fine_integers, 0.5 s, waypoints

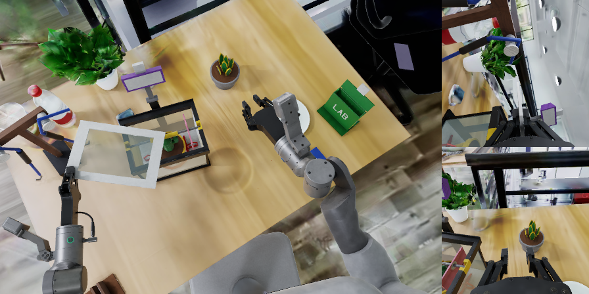R 514 -56 295, 90 34 -26, 35 -94 0, 26. L 433 407 258, 100 -4 -6, 5 -15 99, 4. Camera 177 83 1025, 31 -6 -95, -18 -98 0
51358,-5597,29489,-22984,-4239,-17605,2596,43332,40740,25780,13811,11404,12535,449

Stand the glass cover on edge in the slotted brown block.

51370,-5616,29507,-22976,-4238,-17606,2600,43194,46707,28203,16296,9231,10812,0
